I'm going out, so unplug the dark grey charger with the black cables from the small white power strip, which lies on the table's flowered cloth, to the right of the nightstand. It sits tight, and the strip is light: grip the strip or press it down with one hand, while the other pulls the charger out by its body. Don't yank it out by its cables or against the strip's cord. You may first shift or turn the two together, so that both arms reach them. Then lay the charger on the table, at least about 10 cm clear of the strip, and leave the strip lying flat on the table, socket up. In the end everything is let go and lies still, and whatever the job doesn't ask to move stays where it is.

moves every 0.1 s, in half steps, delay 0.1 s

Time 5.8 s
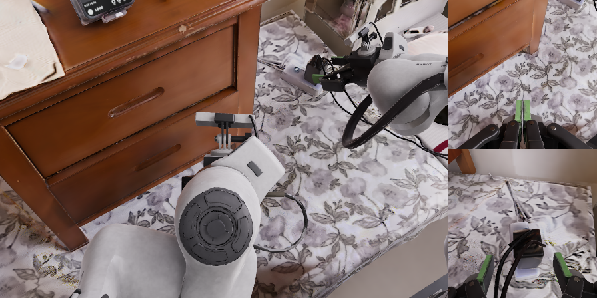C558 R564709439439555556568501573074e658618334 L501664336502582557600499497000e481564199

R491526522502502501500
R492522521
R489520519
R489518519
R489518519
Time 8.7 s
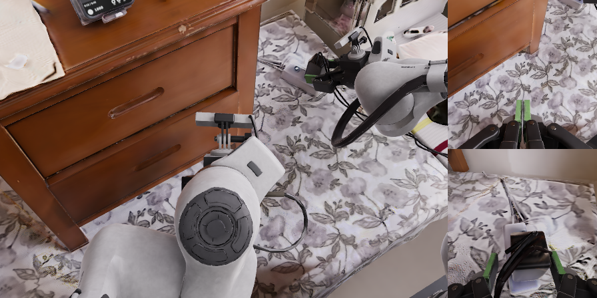C558 R561716444439554558569500572056e656625339 L501664336502582557600499497000e481564199

R499500497500500500460
R499500497500500500460
R499500497500500500460
R499500497500500500460
R499500497500500500460
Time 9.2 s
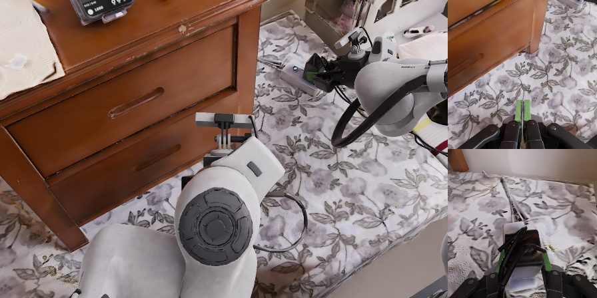C558 R561716444439554558569500572041e656625339 L501664336502582557600499497000e481564199

hold
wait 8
R484496483500494500490 L515514519504498502500
R466492470500488500490 L530526539506496501500
R459490465500480500490 L545538559509494500500
R459490465500472500490 L552542572510492498500
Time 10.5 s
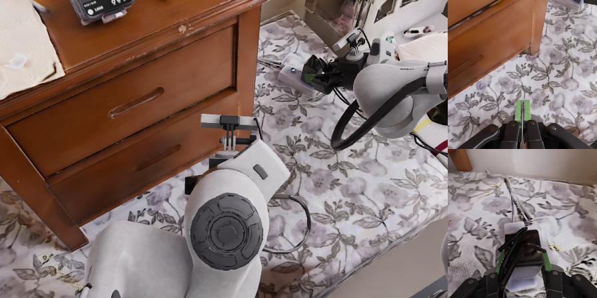C558 R558716441438554556567500574041e656625339 L503667338498580559600503498000e485565202

R474490476500476500490 L545530567508494493500
R480488481499474502490 L546524569509494491500
R489488490499482502490 L539510557507494490500
R492488494499486502490 L530502543504496491500
R490488497499482502490 L539504552508494493500
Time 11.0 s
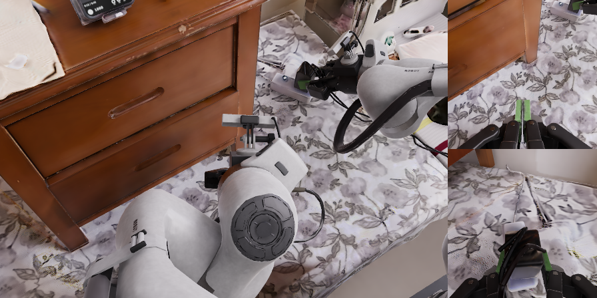C558 R554716437432555548557500582041e658625337 L509674345496579562600504501000e494567214

R485490495501474503490 L550512567510494494500
R483488494501468503490 L558522582513492495500
R488490501501474503490 L546512571512492497500
R488490503500474504490 L546514576514490498500
R485490504502472505490 L551514583517490497500
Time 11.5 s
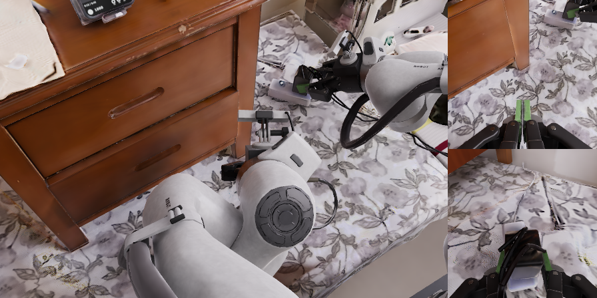C558 R552715434426556537544500590041e660626335 L516680353496577564600502504000e502572222

R481490502502468505490 L560518591519488498500
R485490504502476505490 L547510581517490497500
R485490504502474505490 L552512585519490498500
R481490502500472504490 L558514591520490496500
R480490499499466506490 L566516599521488494500
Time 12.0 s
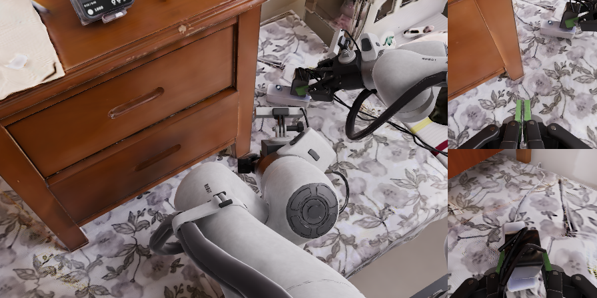C558 R550715431421556524529500596041e661628335 L523687362492573568600504508000e514582229

R485490504499474506490 L556508585518490495500
R485490504501474507490 L559510589518492495500
R483492503502472505490 L562514592521490494500
R479490501502468505490 L569516600521490494500
R482490505500474504490 L558508586517492493500
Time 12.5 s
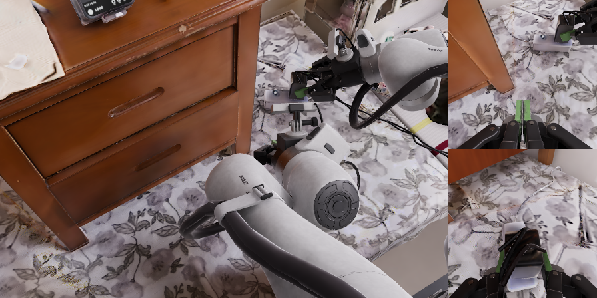C558 R548715429418556510512500599041e661630335 L530693373487568572599504513000e524595234

R479494507500478504490 L556514590516492494500
R475498506500482504490 L553518597516490494500
R472502502500480504490 L553520606519488494500
R476502504500484504490 L549510591517490493500
R481500506500488504490 L545516595517490493500
